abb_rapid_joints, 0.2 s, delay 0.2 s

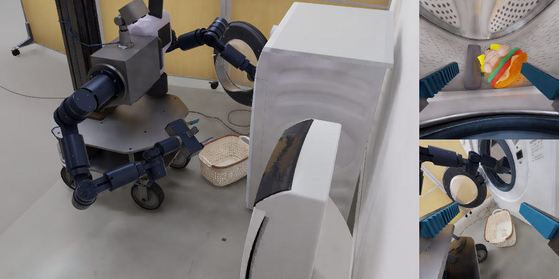R joints 132 -53 21 102 -69 12 -28, 382 -76 452, 34 93 -15, 76 -37 -53, 92. L joints -27 104 104 -64 -61 -14 -134, 743 254 372, 70 -6 -71, -9 -100 0, 92. Camera 917 -1474 1426, -28 78 -56, 94 34 0
T_ROB_R: MoveAbsJ [132.5,-53.4,21.0,102.2,-68.9,12.3,-27.8], vmax, fine, tool0;
T_ROB_R: g_MoveTo 91.8;
T_ROB_L: MoveAbsJ [-27.2,103.6,103.8,-64.5,-60.8,-14.5,-133.8], vmax, fine, tool0;
T_ROB_L: g_MoveTo 92.0;

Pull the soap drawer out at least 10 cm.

T_ROB_R: g_MoveTo 91.2;
T_ROB_L: MoveAbsJ [-30.1,100.5,93.4,-72.7,-57.6,-0.4,-132.6], vmax, fine, tool0;
T_ROB_L: g_MoveTo 91.3;
